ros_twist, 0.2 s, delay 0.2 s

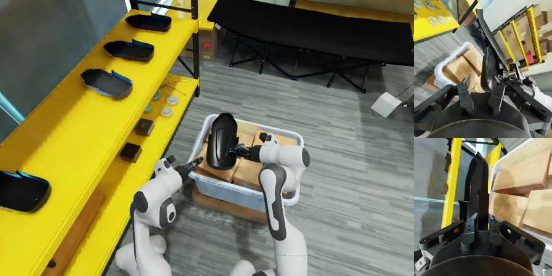R 477 -86 746, 19 79 -58, 12 -60 -79, 28. L 352 62 778, 84 -27 -47, 23 -60 77, 59. Camera -130 -145 1715, 54 18 -82, 31 -95 0

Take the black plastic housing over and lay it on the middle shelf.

right_twist: {linear: {x: 0.000, y: 0.000, z: 0.000}, angular: {x: 0.00, y: 0.00, z: 0.00}}
right_gripper: {position: 0.000}
left_twist: {linear: {x: 0.002, y: -0.003, z: 0.001}, angular: {x: -0.01, y: -0.02, z: -0.03}}
left_gripper: {position: 0.060}
